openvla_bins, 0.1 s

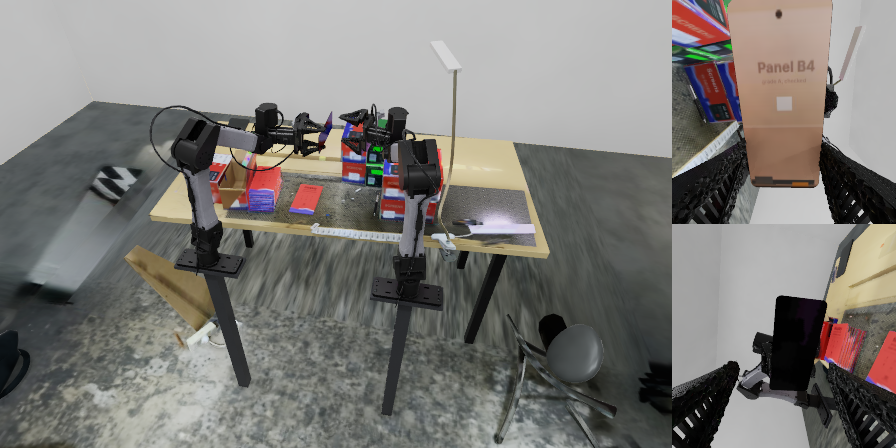R 27 -310 1362, -92 -26 28, 6 62 78, 94. L -46 -279 1363, 100 6 -1, 3 -63 -78, 70. Camera 976, 0 -75 -66

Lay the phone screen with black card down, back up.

137 128 120 128 137 136 255 131 136 130 131 118 138 162
